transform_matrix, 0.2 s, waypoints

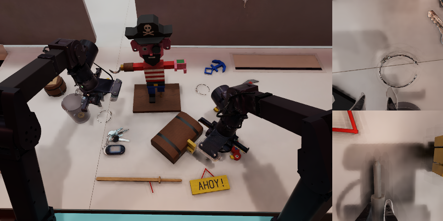R 268 -166 15, -20 17 -97, 65 76 0, 12. L 418 232 64, 2 -10 -99, -99 13 -3, 21. Camera -21 -14 690, 54 2 -84, 2 -100 -1
right matrix: -0.736 0.647 -0.198 0.268 0.625 0.762 0.168 -0.166 0.260 0.000 -0.966 0.015; gripper: 0.012
left matrix: -0.128 -0.991 0.022 0.418 -0.987 0.125 -0.104 0.232 0.100 -0.035 -0.994 0.064; gripper: 0.021

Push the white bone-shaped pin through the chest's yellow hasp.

right matrix: -0.737 0.647 -0.197 0.267 0.625 0.762 0.167 -0.166 0.258 0.000 -0.966 0.036; gripper: 0.009
left matrix: -0.128 -0.992 0.023 0.418 -0.987 0.125 -0.105 0.232 0.101 -0.036 -0.994 0.065; gripper: 0.020
